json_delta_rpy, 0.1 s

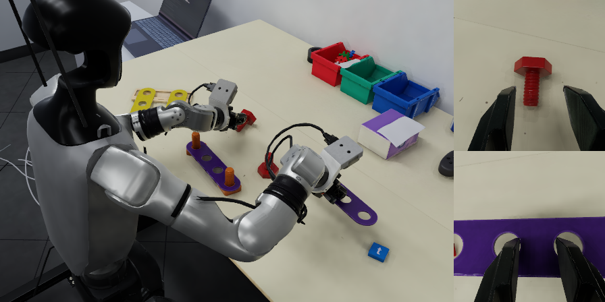R 392 -223 82, 68 -3 -73, -13 -99 -8, 31. L 419 123 64, 85 27 -45, 31 -95 2, 41. Camera -188 -595 708, 49 61 -63, 78 -63 0

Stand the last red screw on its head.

{"right": {"grip": 0.00}, "left": {"position": {"x": 0.2, "y": 1.2, "z": -0.3}, "rotation": {"roll": 0.2, "pitch": 0.3, "yaw": 0.7}, "grip": 0.50}}
